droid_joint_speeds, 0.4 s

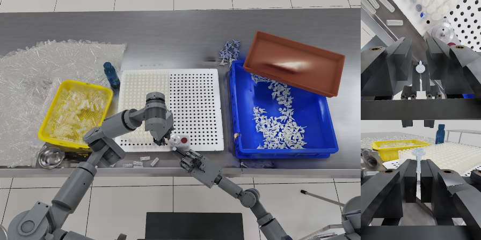R joints 95 -105 -104 -89 53 24 -61, 380 88 140, 59 79 -16, 80 -60 1, 4. L joints 18 91 -48 -86 -62 125 -139, 414 137 195, 0 -1 -100, 80 -61 1, 17. Camera 7 45 1271, 42 2 -91, 1 -100 -2

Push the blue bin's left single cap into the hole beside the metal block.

[0.29, -0.10, 0.00, 0.26, -0.25, -0.01, 0.25, 1.00, 0.00, 0.00, -0.01, 0.01, -0.01, 0.00, 0.01, 0.74]
